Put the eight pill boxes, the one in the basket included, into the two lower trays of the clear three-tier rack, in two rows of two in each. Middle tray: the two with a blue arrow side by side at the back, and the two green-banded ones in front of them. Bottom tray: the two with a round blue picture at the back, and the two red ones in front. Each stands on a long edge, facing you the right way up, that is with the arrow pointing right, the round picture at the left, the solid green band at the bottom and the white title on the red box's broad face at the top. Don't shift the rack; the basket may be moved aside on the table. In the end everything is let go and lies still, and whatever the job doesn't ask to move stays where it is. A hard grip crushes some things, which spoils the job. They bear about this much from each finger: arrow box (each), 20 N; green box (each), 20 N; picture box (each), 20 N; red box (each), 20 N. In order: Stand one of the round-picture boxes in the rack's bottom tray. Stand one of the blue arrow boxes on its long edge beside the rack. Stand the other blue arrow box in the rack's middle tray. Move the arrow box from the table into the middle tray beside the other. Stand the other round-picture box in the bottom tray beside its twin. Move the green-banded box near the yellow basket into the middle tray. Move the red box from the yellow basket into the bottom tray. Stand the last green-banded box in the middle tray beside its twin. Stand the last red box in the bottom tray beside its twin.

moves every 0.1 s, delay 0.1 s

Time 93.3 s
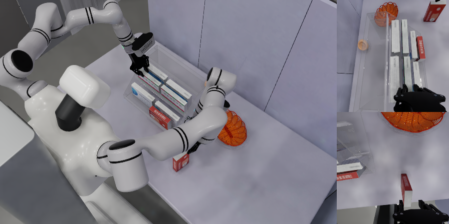C558 R516795391469591471564497423044e528710366 L476790477528596492432513428022e402710468

L501470502
L501481501
L501494500
hold
hold
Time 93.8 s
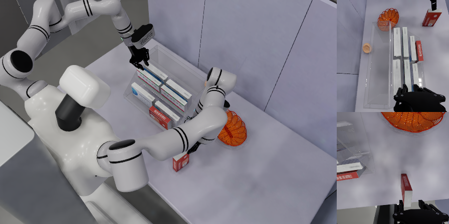C558 R516795391469591471564497423044e528710366 L477782478528596492432514428022e402705470

hold
R498510498 L488494500499500500528
R496520496 L478486501500500500528
R494522494500500500495 L469482505500499501518
R495520494500500501495 L468481505
R496516495500500501490 L471483505
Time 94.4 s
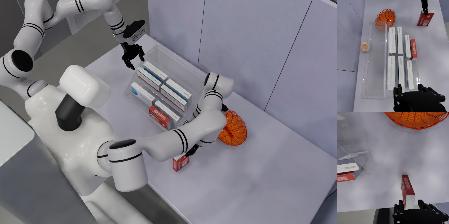C558 R514802390469591471564498423042e527713365 L468776478528596491432513428049e395703471

R497513496500501500492 L471483505
R497511497500501500495 L469482504
R498509497 L471483504
R498505498499500500490 L470483504
R499502499500500500495 L469482504
